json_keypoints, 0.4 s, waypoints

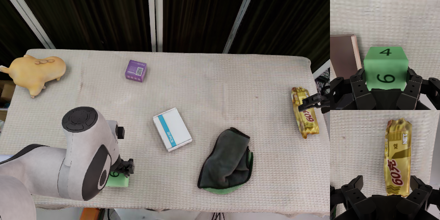R 548 -475 84, -1 21 -98, 11 -97 -21, 85. L 283 151 70, -20 -7 -98, 7 -100 5, 64. Camera 204 0 843, 36 2 -93, 9 -100 1
{"right": {"points": [549.1, -500.5, 201.6, 542.5, -424.1, 95.5, 553.5, -525.9, 73.2]}, "left": {"points": [306.3, 159.5, 187.1, 285.8, 109.8, 71.9, 279.6, 193.2, 67.5]}}

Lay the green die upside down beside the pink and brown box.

{"right": {"points": [547.4, -494.3, 193.8, 541.1, -431.3, 79.2, 552.4, -534.9, 69.4]}, "left": {"points": [309.2, 155.6, 179.1, 286.3, 131.9, 61.7, 282.7, 175.4, 61.7]}}
